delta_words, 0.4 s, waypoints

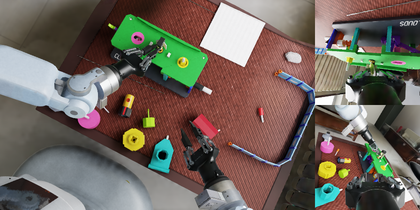R 81 940 80, -34 47 81, 64 -51 57, 32. L 0 989 323, 68 44 59, -71 16 69, 12. Camera 1118, 0 99 15, 100 0 0

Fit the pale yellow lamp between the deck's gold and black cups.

R near 1 tipaway 0 open 1 L right 2 up 2 near 3 tipaway 5 tipleft 9 close 12
